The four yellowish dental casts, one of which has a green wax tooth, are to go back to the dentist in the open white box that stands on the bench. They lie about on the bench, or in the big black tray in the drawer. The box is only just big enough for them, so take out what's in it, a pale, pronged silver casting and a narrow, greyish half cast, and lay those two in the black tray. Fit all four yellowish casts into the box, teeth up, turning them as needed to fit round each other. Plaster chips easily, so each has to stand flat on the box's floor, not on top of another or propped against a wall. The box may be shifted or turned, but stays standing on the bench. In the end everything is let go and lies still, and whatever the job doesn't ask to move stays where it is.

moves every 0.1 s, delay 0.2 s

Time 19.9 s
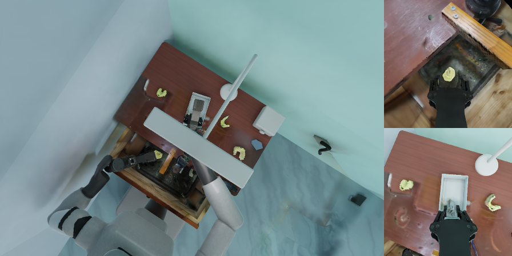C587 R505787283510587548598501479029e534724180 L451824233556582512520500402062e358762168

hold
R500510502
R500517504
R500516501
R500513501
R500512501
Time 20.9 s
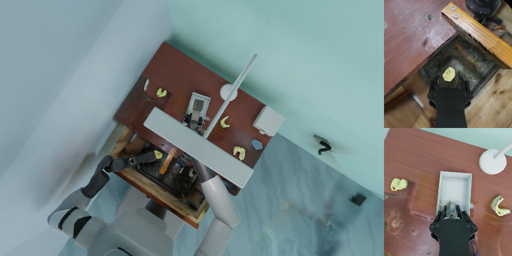C587 R505795284510587548598500479029e532726181 L451824233556582512520500402062e358762168

R500508500
R499508500
R499506500
R500504500500500500471
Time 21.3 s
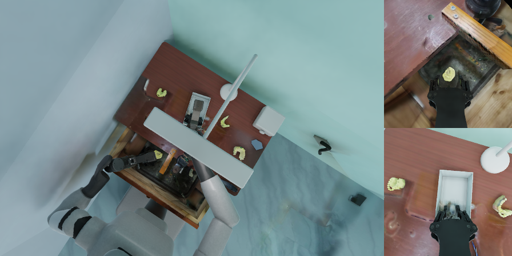C587 R505798285510587548598500479029e531727181 L451824233556582512520500402062e358762168

R500501500500500500471
R500501500500500500478
R500501500500500500478
R500501500500500500478
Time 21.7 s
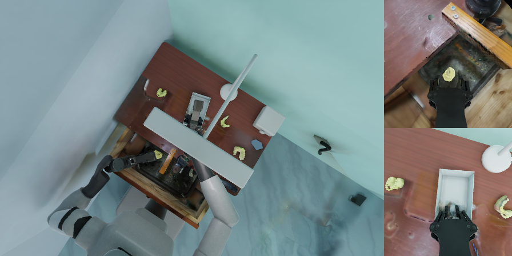C587 R505799285510587548598500479023e531727181 L451824233556582512520500402062e358762168

R500501499
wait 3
R500489500
R500478500
R499470502
R499469502
R502463489501495501490
R506456476502490501490
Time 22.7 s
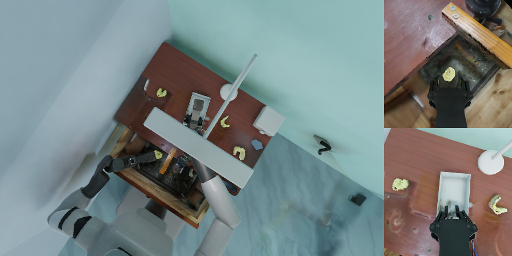C587 R505790284510588547598500479023e535724179 L451824233556582512520500402062e358762168

R510459466503487501490
R509465460503485502490e542493462
R512474463501487501490e534494465
R513480470501489499490
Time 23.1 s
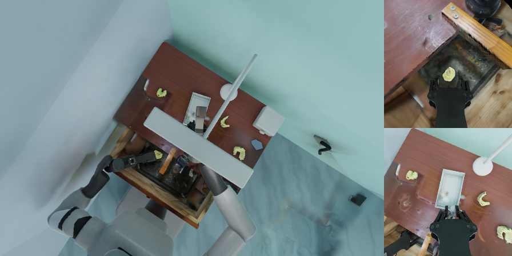C587 R508777272502587549600501494023e546720171 L451824233556582512520500402062e358762168

R513483472501489498490
R509488484501494499490
R512490485500495498490e513484483
R516491477499492497490e516479477
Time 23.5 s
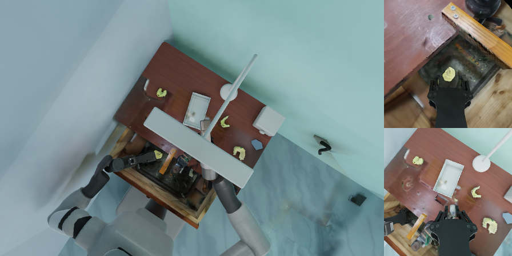C587 R514771260495587549600501509023e557718158 L451824233556582512520500402062e358762168

R525491473500491495490
R514494484500494497490
R504499481500494498490e508486483
R500502472500491497490e510484476
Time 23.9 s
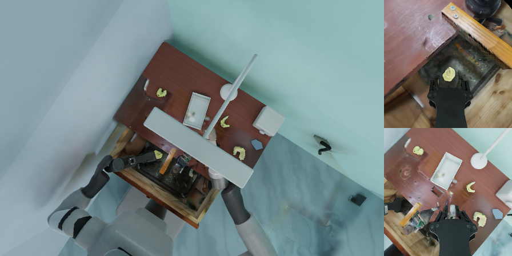C587 R521769250493588547598497520023e563712148 L451824233556582512520500402062e358762168

R504505466500490496490
R496508467500491498490
R489510468500492499490
R485512468500491499490e505490479
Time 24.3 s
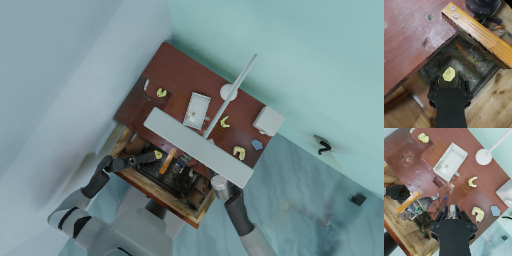C587 R521771239491588546595493532023e566709140 L451824233556582512520500402062e358762168

R491506481500495500490e503484488
R492506482500495499490
R487509477501494499490
R481514471500493500490
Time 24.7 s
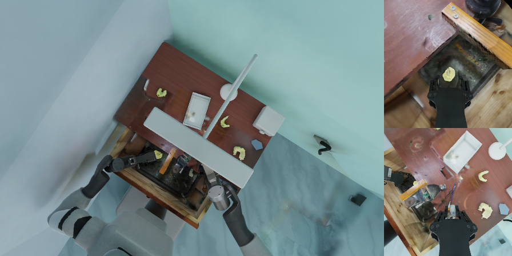C587 R517775229487589545591493541023e568707133 L451824233556582512520500402062e358762168

R488508483500495500490
R487508483500496501490e501495493
R484510479501495500490e501496491
R480514472500493500490
